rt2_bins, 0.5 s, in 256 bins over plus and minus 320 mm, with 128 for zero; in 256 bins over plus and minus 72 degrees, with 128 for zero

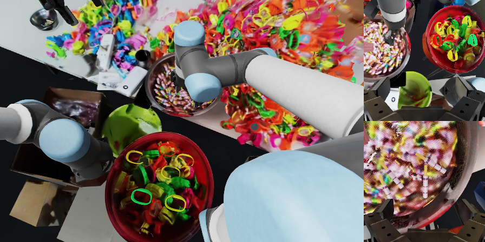R 301 38 121, 0 0 -100, -46 -89 0, 85. L 248 270 450, -16 -45 -88, -99 5 16, 85. Camera -90 -71 766, 41 14 -90, 32 -95 0

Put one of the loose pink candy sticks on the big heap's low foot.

0 129 127 123 128 128 128 126 128 128 128 128 128 128 0
